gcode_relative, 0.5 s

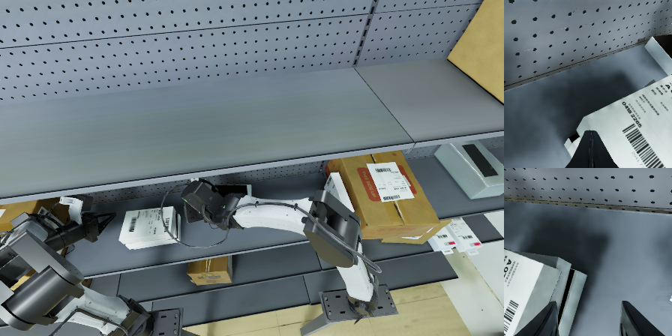R 310 164 129, 55 54 -64, 37 -84 -39, 39. L 301 420 133, 68 -56 -47, -48 -83 28, 0. Camera -96 -7 807, 62 -4 -78, -10 -99 -2

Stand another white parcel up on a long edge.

T1 G91 G1 X0.8 Y19.5 Z-1.4 A1.7 B0.2 C1.0 S40.6
